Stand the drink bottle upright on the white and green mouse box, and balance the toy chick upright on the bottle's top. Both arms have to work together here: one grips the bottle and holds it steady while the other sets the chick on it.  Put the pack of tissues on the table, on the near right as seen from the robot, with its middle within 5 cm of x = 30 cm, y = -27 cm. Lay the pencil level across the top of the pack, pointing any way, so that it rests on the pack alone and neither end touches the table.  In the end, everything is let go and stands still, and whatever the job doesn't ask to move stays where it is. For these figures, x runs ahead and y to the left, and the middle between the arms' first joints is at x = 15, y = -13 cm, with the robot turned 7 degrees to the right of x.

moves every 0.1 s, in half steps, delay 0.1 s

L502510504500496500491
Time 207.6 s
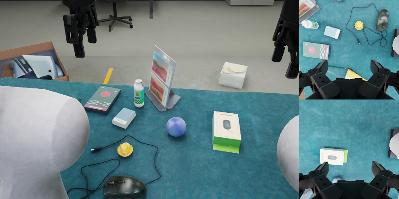C537 R579571374501600494490495401085e567483260 L459567391500600501488501401085e442483274

L506520508500492500491
L513546517500480500494
L519564525500470500500
L524584533500460500500
L528590536500454500500
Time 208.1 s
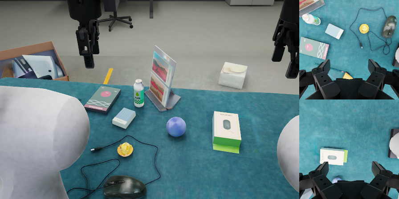C537 R579571374501600494490495401085e567483260 L463579395500600501511501401076e445480283

L528594536500450500500
L526592537500448500500
L524588537500448500500
L526588537500448500500
L528590536500448502500
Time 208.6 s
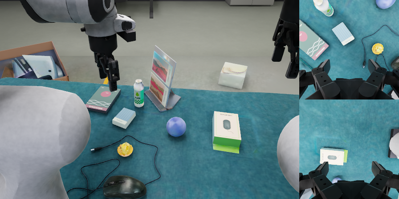C537 R579571374501600494490495401085e567483260 L469604404500600500557500418076e451476308

L528592534500448502500
L524590535502452502500
L522586535502456500500
L518572527500466500500
L515560523500474500500
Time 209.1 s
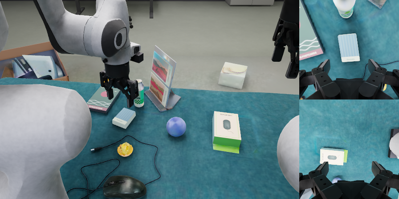C537 R579571374501600494490495401085e567483260 L476627412500600500586500450076e452479334

L509536516500482502500
L504524508500490500500
L502508504
L500504502
hold
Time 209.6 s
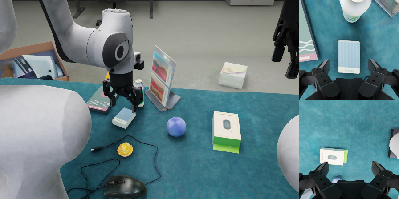C537 R579571374501600494490495401085e567483260 L476632414500600500591500458076e452483345

hold
L500514500
L500528500
L500542502
L500548504
L500534504
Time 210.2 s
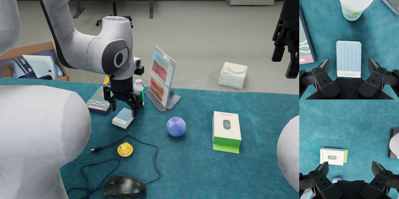C537 R579571374501600494490495401085e567483260 L476640414500600500591500458076e452486349

L500520502
L500504502502502502460
L500502500502502502460
L500502500500500500460
L498500500500498500460
